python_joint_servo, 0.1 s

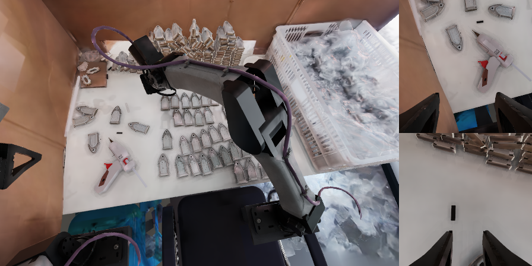R joints 38 143 117 -28 12 17, 509 71 61, 59 19 -79, 30 -95 -1, 26. L joints 16 57 66 -77 12 28, 197 300 243, 40 -10 -91, -25 -97 0, 50. Camera 72 -1 548, 40 -12 -91, -15 -99 6
right.servo_j([0.656, 2.489, 2.034, -0.483, 0.209, 0.290])
right.gripper.move(0.026)
left.servo_j([0.272, 0.987, 1.145, -1.351, 0.208, 0.483])
left.gripper.move(0.050)

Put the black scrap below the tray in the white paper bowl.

right.servo_j([0.677, 2.527, 2.081, -0.500, 0.242, 0.314])
right.gripper.move(0.027)
